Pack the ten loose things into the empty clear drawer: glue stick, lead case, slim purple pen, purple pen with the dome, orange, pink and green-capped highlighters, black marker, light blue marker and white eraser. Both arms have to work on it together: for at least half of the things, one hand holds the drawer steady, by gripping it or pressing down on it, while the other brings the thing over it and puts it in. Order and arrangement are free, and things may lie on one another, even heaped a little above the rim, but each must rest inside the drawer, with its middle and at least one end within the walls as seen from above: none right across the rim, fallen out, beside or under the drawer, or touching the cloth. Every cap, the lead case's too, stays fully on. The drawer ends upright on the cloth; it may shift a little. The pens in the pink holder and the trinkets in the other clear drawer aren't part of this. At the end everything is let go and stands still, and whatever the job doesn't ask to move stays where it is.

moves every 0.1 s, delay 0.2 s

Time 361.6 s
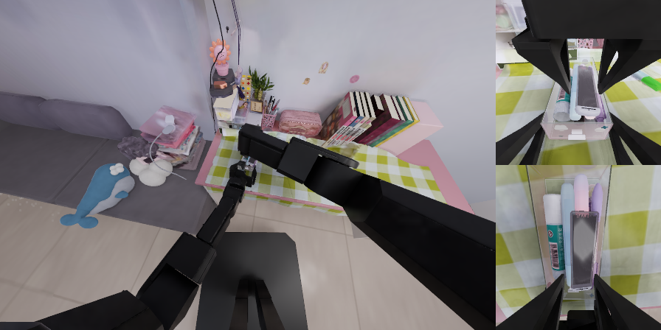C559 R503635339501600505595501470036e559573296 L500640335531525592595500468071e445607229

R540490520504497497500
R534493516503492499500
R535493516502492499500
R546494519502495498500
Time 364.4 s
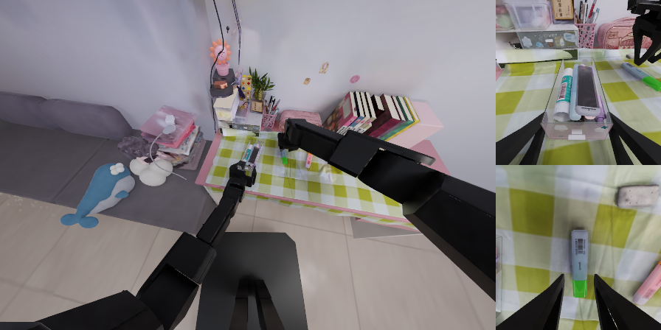C559 R546639354501599510600499496036e590565294 L500640335531525592595500468071e445607229

R500506499500499500500
R501511499
R502514496
R502514496
R501511497
R500509499
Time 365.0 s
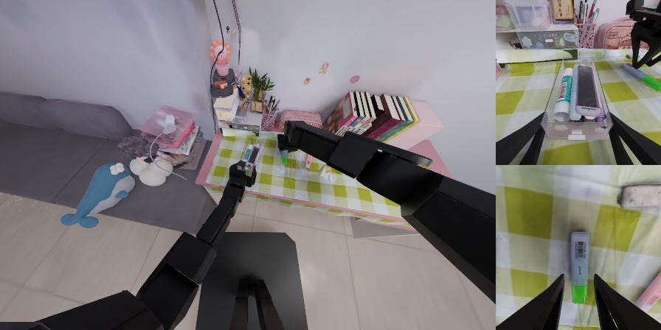C559 R547642354501599511600499497036e589566294 L500640335531525592595500468071e445607229

R500508498
R501509498
R501510498
R501508498
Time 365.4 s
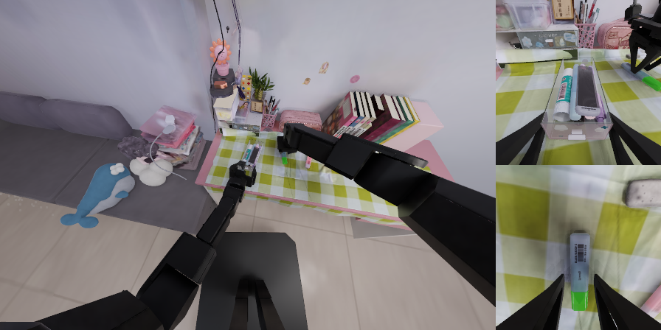C559 R546645354501599511600499497036e588567294 L500640335531525592595500468071e445607229

R500505497
R500502498
R500502499500499500464
R500502499500499500464
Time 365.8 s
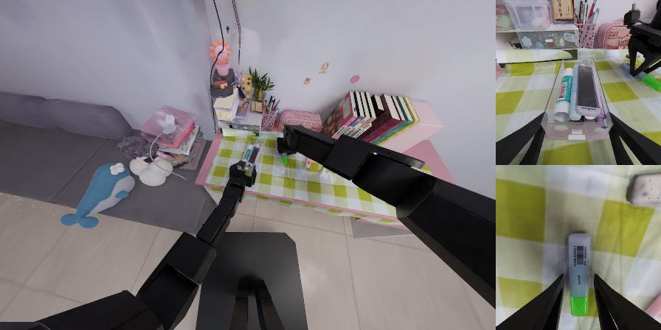C559 R547646354501599510600499497036e587568293 L500640335531525592595500468071e445607229

R500502498500500500478
R501502498500500500479
R500502498500499500479
R501502498500500500479
R501502498
R501502498
R501502498
R501503498
R501494499
R502485499
R499467500
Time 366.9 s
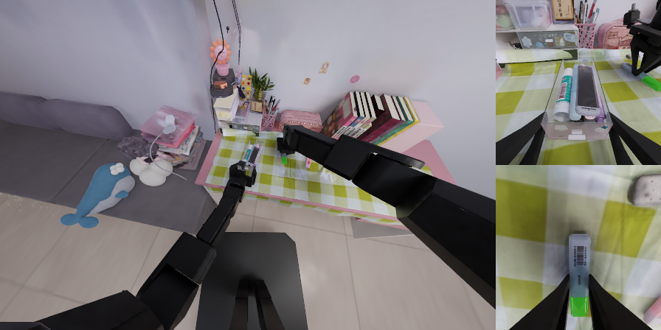C559 R546646354501599510600500497022e588568293 L500640335531525592595500468071e445607229

R500452504
R490452507503501499490
R474452513505504499490
R461469509504504500490
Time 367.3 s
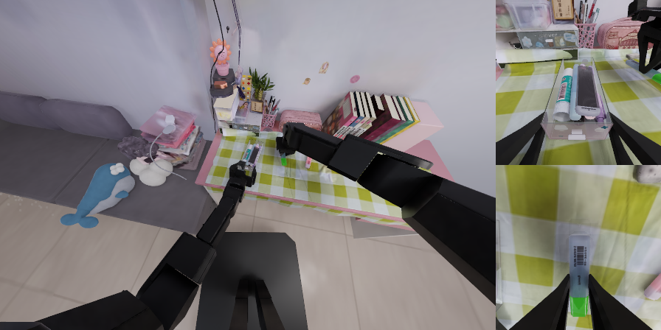C559 R545637350500600506600500493022e589566294 L500640335531525592595500468071e445607229

R451484504503502501490
R453491502502502500490
R459492504502504499490
R465493505502506499490
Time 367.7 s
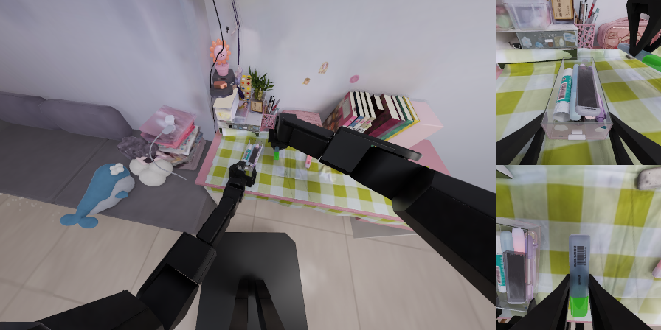C559 R529630350500600508599501486022e581565297 L500640335530525592595500469071e445607229

R464492505502506499490
R463492506502506499490
R463492506502506499490
R466491507502506499490
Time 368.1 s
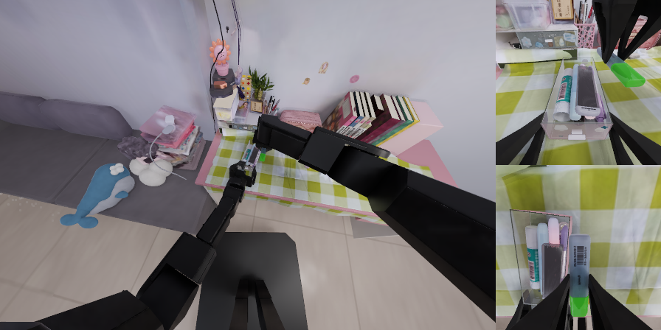C559 R515631348501600507597501477022e568567300 L500640335530525592595500469071e445607229

R479491508502504499490
R485494510503503499490
R489497512503504499490
R486499508501504500490
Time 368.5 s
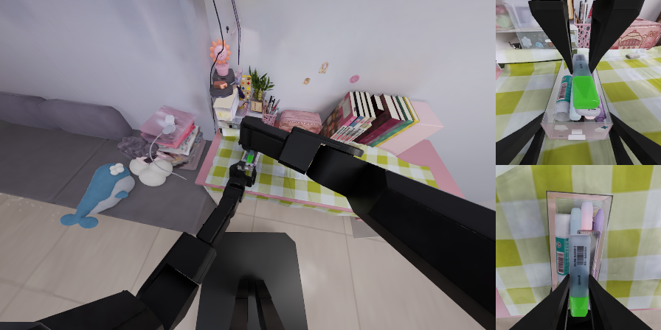C559 R505632347503600507596499472022e556567300 L500640335530525592595500469071e445607229

R485499505501503500490
R492498506
R498499507
R500501507
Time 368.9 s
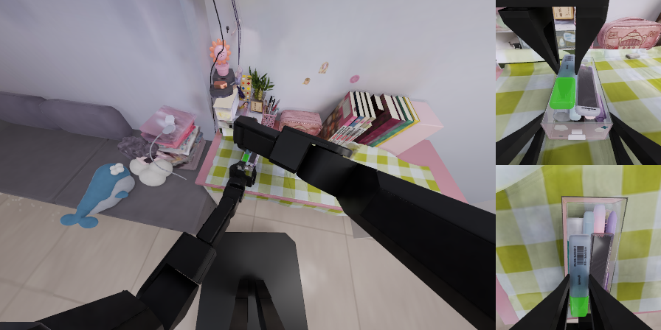C559 R500633349503600508595500469022e551567300 L500640335530525592595500468071e445607229

R500503505
R497504502
R497506501
R498503502
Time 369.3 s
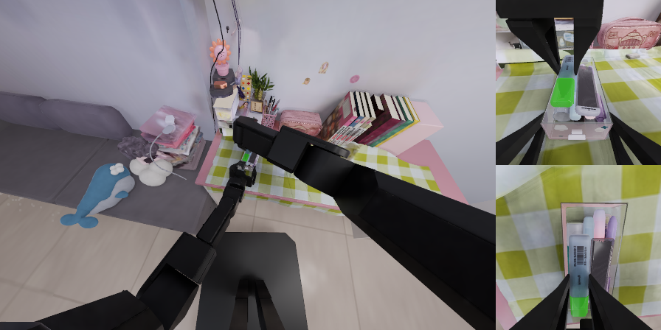C559 R501634350504599509595499468022e549568300 L500640335530525592595500468071e445607229

R499500502500501500514
R499498503501500500509
R498497503501500501508
R498497502
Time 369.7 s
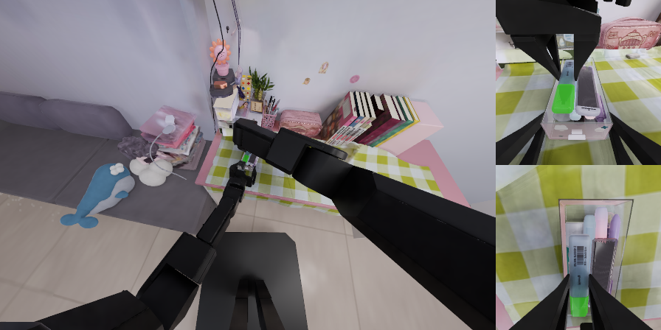C559 R501636350504599509595499468030e549569299 L500640335530525592595500468071e445607229

R499497503
R499498502
R499498502
R499498502
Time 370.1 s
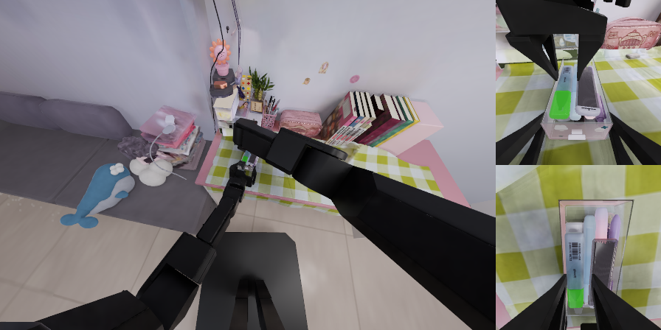C559 R501636350504599509595500467030e549569299 L500640335530525592595500468071e445607229

R499498502e499495503
R499498502
R502498503
R502500502
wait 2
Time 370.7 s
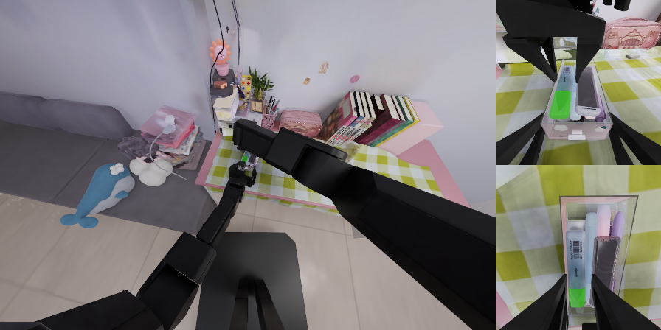C559 R500637349503600509594500467030e549569299 L500640335530525592595500469071e445607229

hold
hold
hold
R501491500
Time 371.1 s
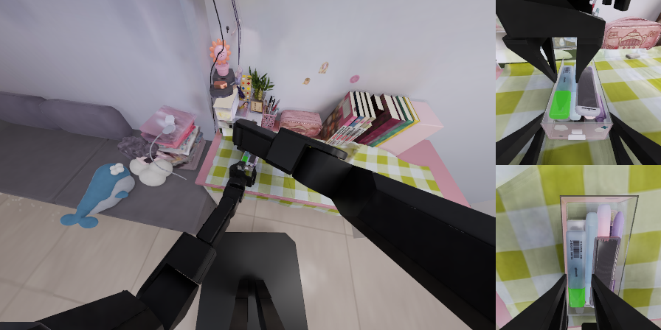C559 R500637349503600509595500467030e548568300 L500640335530525592595500469071e445607229

R501482500
R511480508505497500505
R529486517508495498505
R537495515507496498500
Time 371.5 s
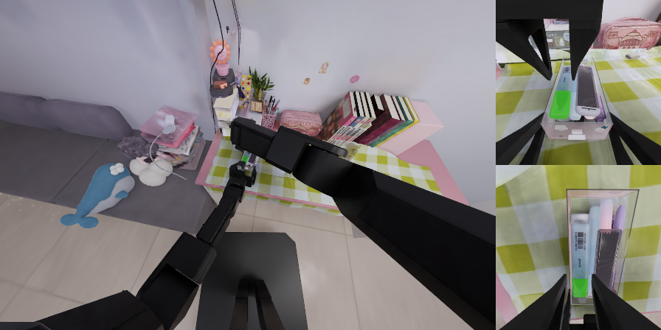C559 R498631349502599510595502470031e551567301 L500640335530525592595500469071e445607229

R536498515507496498506
R531498515509495499506
R534501514509495499500
R538504513507496499507
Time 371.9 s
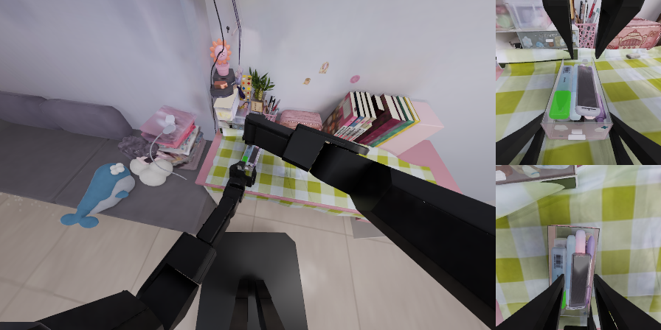C559 R512629356504598521597501476039e563566301 L500640335530525592595500468071e445607229

R539504513507496498507
R537505511507497498500
R537507510507497499506
R538508510506496500506
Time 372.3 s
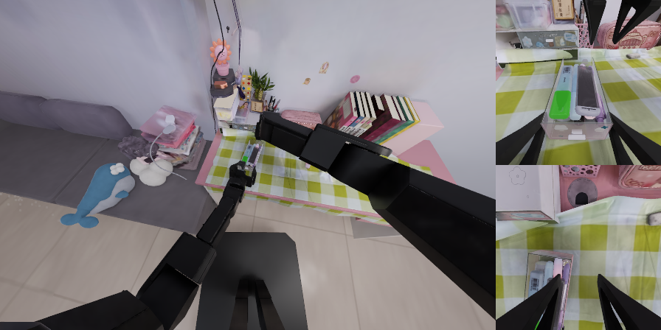C559 R525628364505594534599500484045e574566299 L500640335530525592595500468071e445607229

R540508509506497499500
R541507510507498499507e528510483
R539507510507497499506e526510482
R538509508506497500500
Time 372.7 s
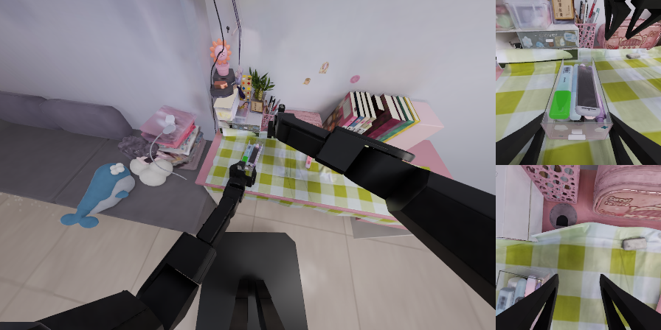C559 R539627371504589546600499492053e584566296 L500640335530525592595500468071e445607229

R542508510506497498507
R544508511506498498507
R544510510506499498500
R532512503
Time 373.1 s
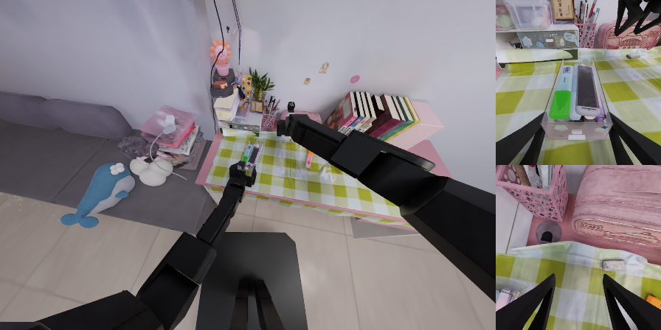C559 R549627376500583556600499500062e592566292 L500640335530525592595500468071e445607229

R529515500499503499500
R523515502
R527514503498502500500
R522516500498503500500
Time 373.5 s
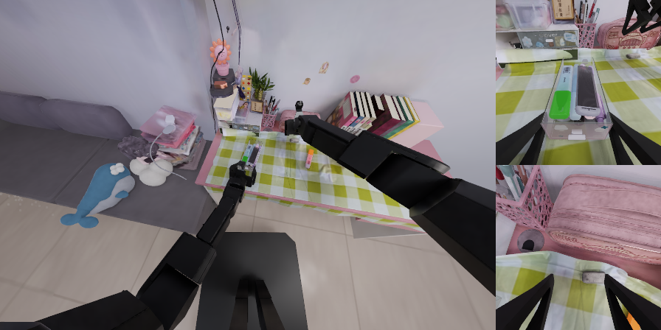C559 R557629379500581559600498502062e596566290 L500640335530525592595500469071e445607229

R516515499499504500500
R508515497498503501500
R504516495498502502500
R505516495498502502500
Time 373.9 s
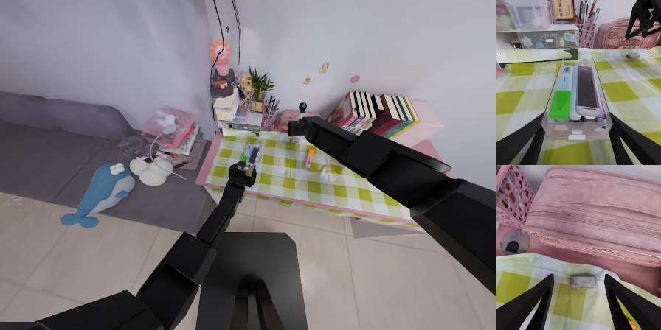C559 R563632380502581559600497501062e596565290 L500640335530525592595500469071e445607229

R503517493497501502500
R501518493497501501500
R499516493
R497514493e495511494
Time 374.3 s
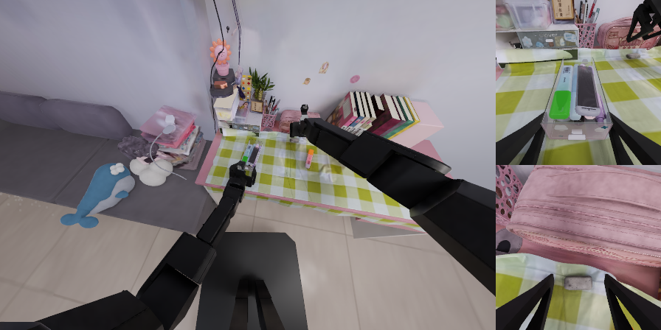C559 R565634381502581558600498500062e596566290 L500640335530525592595500469071e445607229

R497511493e497511494
R497511494
R498510494
R498509495
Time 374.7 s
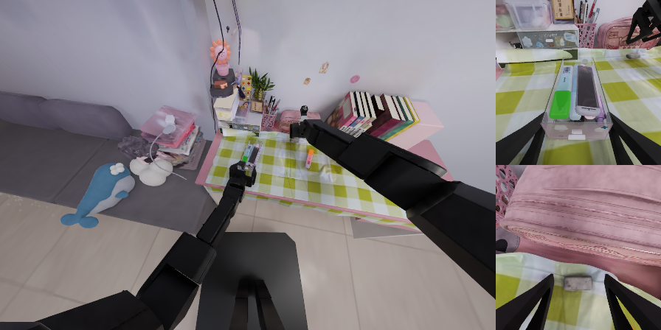C559 R564636380502582558600498500062e595567289 L500640335530525592595500469071e445607229

R498507495
R499504497
R499502499
hold
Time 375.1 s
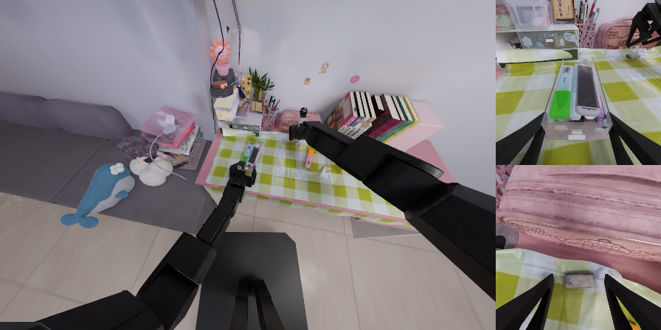C559 R564638379501582557600499499062e595568289 L500640335530525592595500469071e445607229

hold
hold
hold
hold
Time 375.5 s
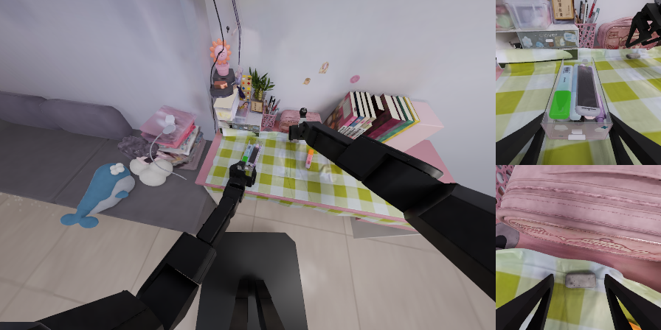C559 R564638379501582557600499499062e594569289 L500640335530525592595500469071e445607229

R502507499
R502512499
R503514498
R501512498
R501509500
R500508500
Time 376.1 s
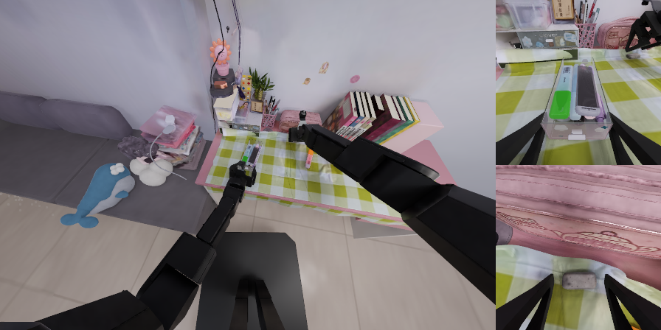C559 R564642378501583556600499499062e593570289 L500640335530525592595500469071e445607229

R499507500
R500507499
R500508500
R500506500
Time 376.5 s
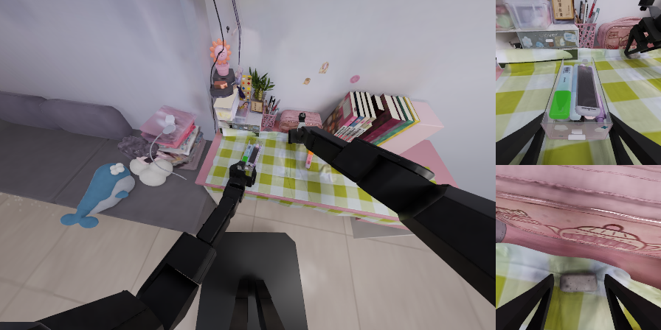C559 R564644379501583556600499499062e592570289 L500640335530525592595500469071e445607229

R500504499
hold
R499500500501499501460
R499500501501499501460
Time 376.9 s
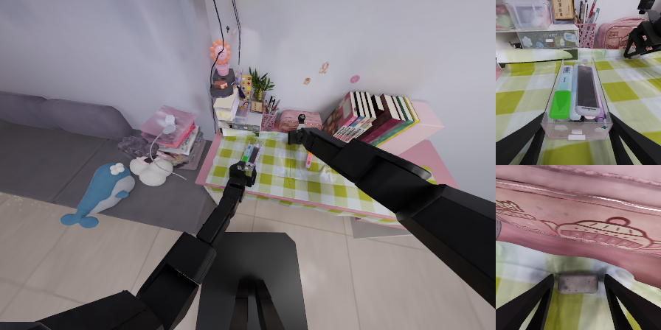C559 R565646378502583556600499499062e591571289 L500640335530525592595500469071e445607229

R501500500500500500460
R501500500500500500460
R501500501500500500460
R501500501500500500460
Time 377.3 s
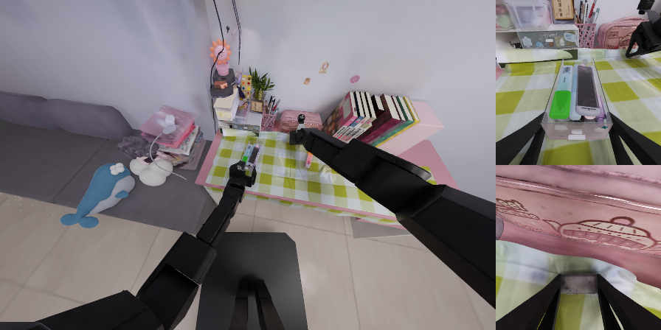C559 R564646378501582557600499500043e591571289 L500640335530525592595500469071e445607229

R501491501
R502483500
R497466502
R499452504
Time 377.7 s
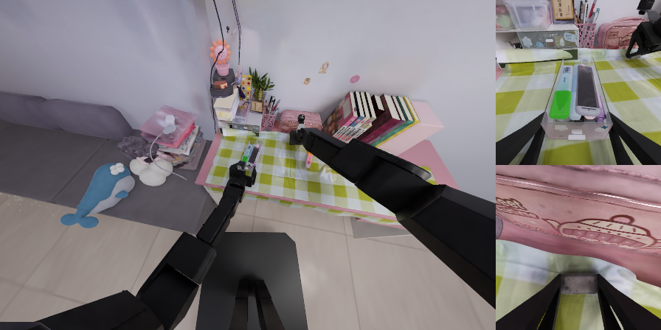C559 R562645378500583555600500500043e593570288 L500640335530525592595500469071e445607229

R487453502503501500490
R469458500504503500490
R453470500504503501490
R447480500504502502490
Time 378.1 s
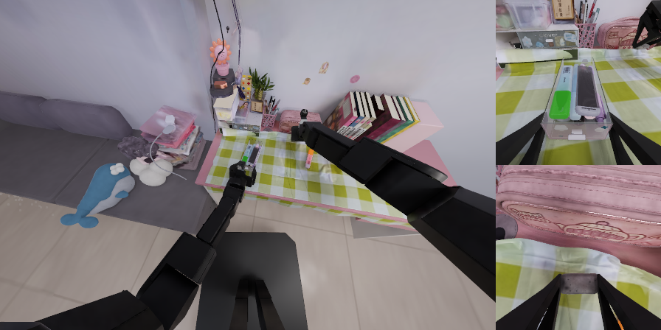C559 R563634374506585553600498493043e595570288 L500640335530525592595500469071e445607229

R445488498503501502490e468512507
R452492496502502501490e468512506
R454496494501504502490
R457498492500504501490
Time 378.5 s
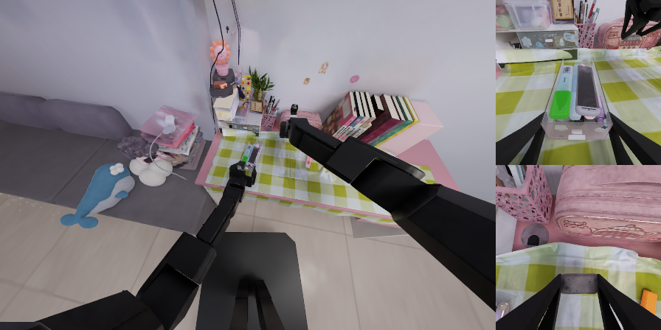C559 R546629374509582556599499486043e586572290 L500640335530525592595500469071e445607229

R457501491500504501490
R459502491500504500490
R460504490499504499490
R460504489499504499490
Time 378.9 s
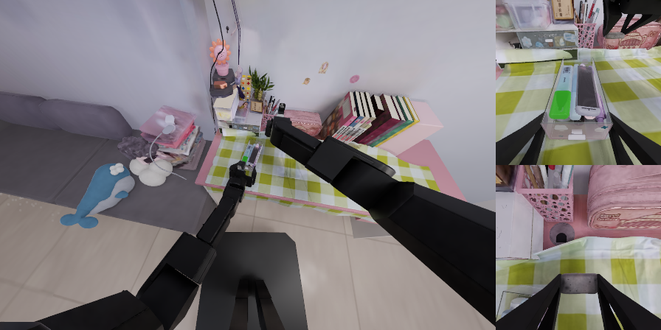C559 R531627372512582556597501478043e573575293 L500640335530525592595500469071e445607229

R461502491500504499490
R465501492500503499490
R476502495
R484507497501501498490
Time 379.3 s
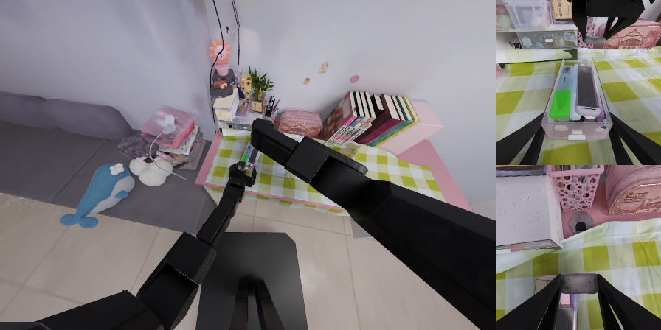C559 R517628368515583554596501471043e561576294 L500640335530525592595500469071e445607229

R490510499501502498490
R487513495
R488512495499502500490
R494507498
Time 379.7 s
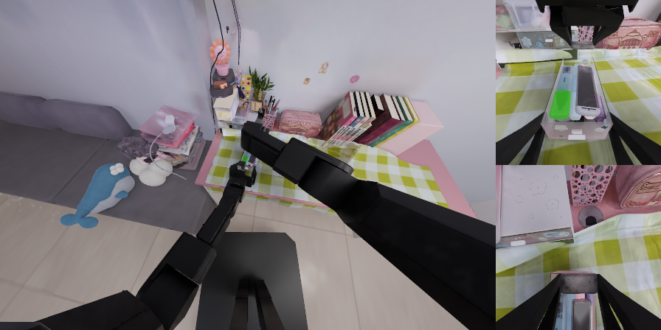C559 R512630367518582554595500469043e554576294 L500640335530525592595500469071e445607229

R496507499
R498507499
R498510498
R497511497
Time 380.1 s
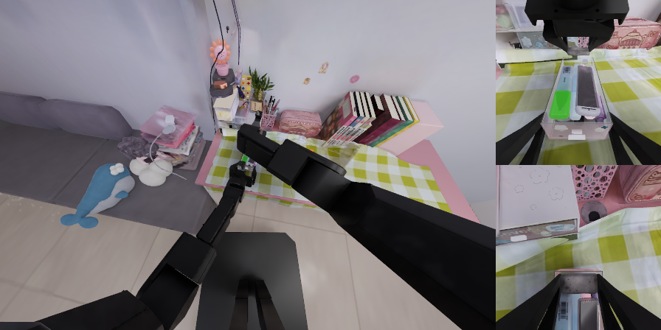C559 R511632368520582554595499467043e550577293 L500640335530525592595500469071e445607229

R496510498
R497507498
R497504498499500501514
R497502498499500501511
